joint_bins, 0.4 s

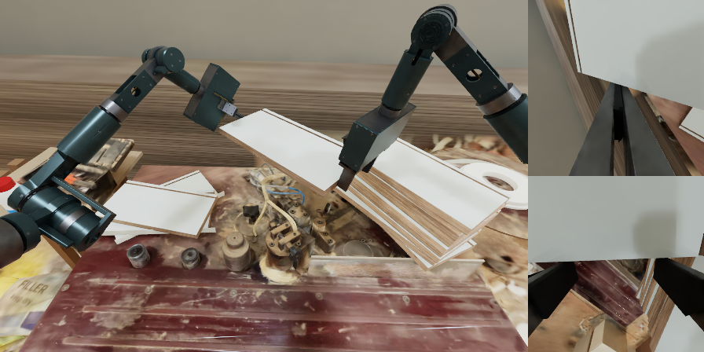R joints -8 69 40 -86 74 117 13, 529 -198 337, 11 10 -99, 69 -72 0, 80. L joints -156 -98 123 -56 -42 71 100, 802 78 336, 46 -56 -69, -48 49 -72, 0. Torso joints 56. Base. Camera 105 -1 684, 77 0 -64, 1 -100 0

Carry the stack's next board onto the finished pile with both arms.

128 128 128 128 128 128 128 255 128 128 128 128 128 128 128 0 128 128 144 135
